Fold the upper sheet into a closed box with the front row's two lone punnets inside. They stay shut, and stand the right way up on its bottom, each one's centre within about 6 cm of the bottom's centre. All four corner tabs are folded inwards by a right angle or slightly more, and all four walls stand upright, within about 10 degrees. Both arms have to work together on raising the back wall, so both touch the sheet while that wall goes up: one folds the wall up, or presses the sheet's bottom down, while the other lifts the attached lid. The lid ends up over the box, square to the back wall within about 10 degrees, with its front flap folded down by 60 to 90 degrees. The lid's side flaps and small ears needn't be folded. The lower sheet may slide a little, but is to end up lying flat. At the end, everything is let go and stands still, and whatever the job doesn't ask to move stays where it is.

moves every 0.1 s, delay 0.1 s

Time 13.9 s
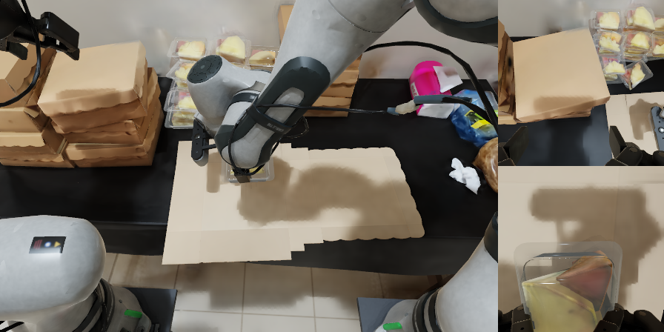C555 R495673370518598509498491600064e552526316 L413582368501587550600502495089e428535216

hold
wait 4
R500503500
R499507500
R499510500
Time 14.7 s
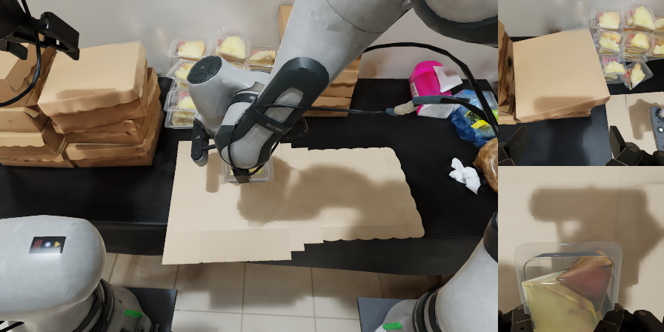C555 R494674370518598509498491600064e552527316 L413582368501587550600502495089e428535216

R499512501
R499511501
R498510502
R497508502
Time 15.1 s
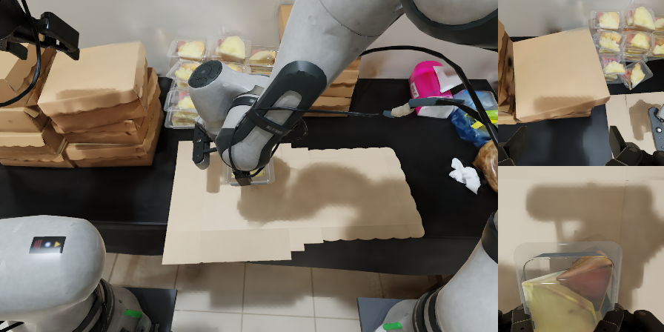C555 R495677370519598508497492600064e551528318 L413582368501587550600502495089e428535216

R496507502
R496506502
R496505501
R496503501501502502526
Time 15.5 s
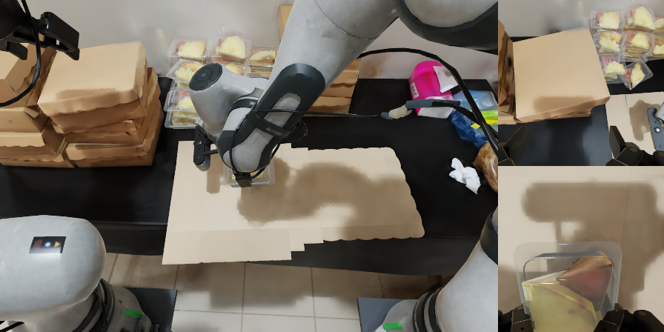C555 R495679370519598508496493600064e551529319 L413582368501587550600502495089e428535216

R496502501501502502526
R496501501502502502526
R497502501501502502519
R498502500501501502511
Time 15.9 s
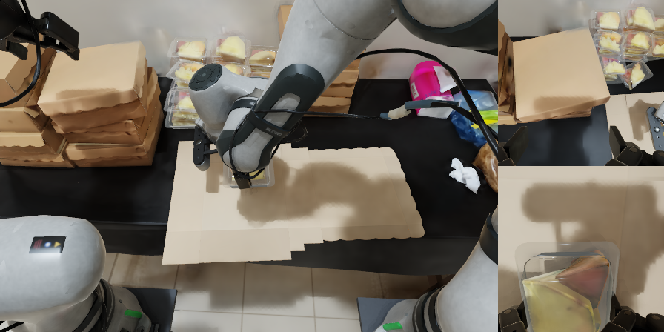C555 R495679371518598508497492600084e551529319 L413582368501587550600502495089e428535216

R499502499
R500502499
R501501498
R502501498
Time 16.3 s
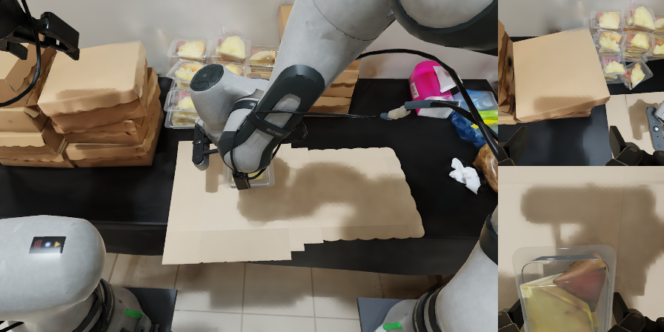C555 R494679371517598509498492600090e551530319 L413582368501587550600502495089e428535216

R502500498
R502499499
R501499499
hold
